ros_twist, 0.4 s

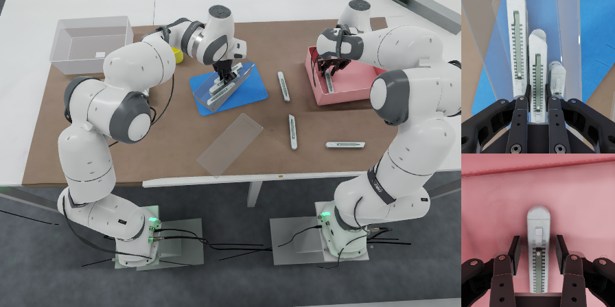R 602 -415 21, 0 0 -100, 2 -100 0, 41. L 561 39 57, 0 0 -100, -77 -63 0, 22. Camera -156 20 1026, 37 0 -93, -4 -100 -2

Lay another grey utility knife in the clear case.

right_twist: {linear: {x: 0.000, y: -0.004, z: 0.000}, angular: {x: -0.01, y: 0.00, z: 0.00}}
right_gripper: {position: 0.041}
left_twist: {linear: {x: -0.001, y: 0.000, z: 0.000}, angular: {x: 0.00, y: 0.00, z: 0.00}}
left_gripper: {position: 0.000}
